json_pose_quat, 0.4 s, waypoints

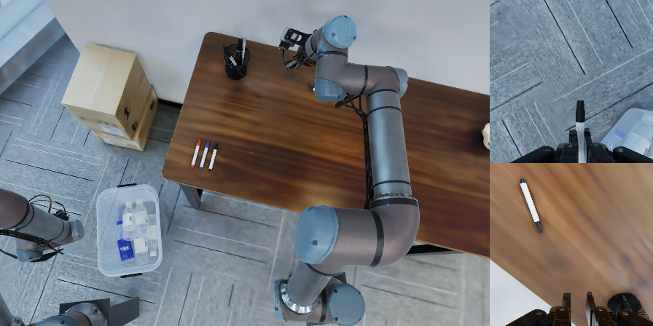R 747 -346 892, 34 15 -93, -45 89 -2, 19. L 386 625 324, 1 0 -100, 67 -74 0, 9. Camera 138 -74 1854, 28 -8 -96, -10 -99 5
{"right": {"position": [0.747, -0.346, 0.892], "rotation": [0.188, -0.230, 0.954, 0.034], "gripper": 0.019}, "left": {"position": [0.386, 0.625, 0.324], "rotation": [0.000, 0.933, 0.360, 0.004], "gripper": 0.009}}

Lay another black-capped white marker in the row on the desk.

{"right": {"position": [0.730, -0.442, 0.846], "rotation": [0.003, -0.366, 0.931, 0.001]}, "left": {"position": [0.396, 0.524, 0.466], "rotation": [0.000, 0.964, 0.265, 0.001], "gripper": 0.000}}
